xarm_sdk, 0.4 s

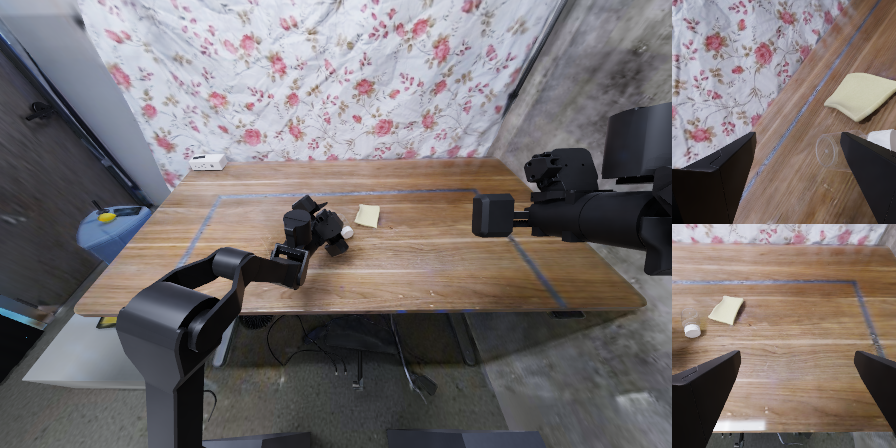R 351 -261 279, 76 -3 -65, -2 -100 2, 86. L 540 49 106, 89 -44 -15, -40 -58 -71, 64. Camera 83 40 541, 69 0 -72, -2 -100 -1
right.set_servo_cartesian([350.9, -260.5, 279.4, 178.2, -49.8, 0.0])
right.set_gripper_position(850)
left.set_servo_cartesian([539.7, 48.7, 106.2, -101.7, -43.7, -108.1])
left.set_gripper_position(635)

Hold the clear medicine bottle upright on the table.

right.set_servo_cartesian([350.9, -260.5, 279.6, 178.2, -49.8, 0.0])
left.set_servo_cartesian([552.8, 39.7, 109.4, -109.5, -26.5, -103.0])
left.set_gripper_position(651)
